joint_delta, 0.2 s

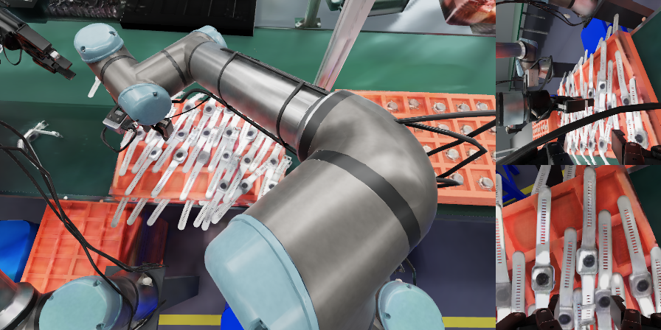R joints 132 -57 77 -109 -90 67, 434 260 122, -1 -1 -100, 42 91 -1, 60. L joints 109 -52 57 -45 -128 63, 535 456 258, -37 -78 -50, 22 45 -87, 53. Camera 72 -6 755, 39 1 -92, 2 -100 0

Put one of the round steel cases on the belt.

R471457553490499396499 L500500500500500500499
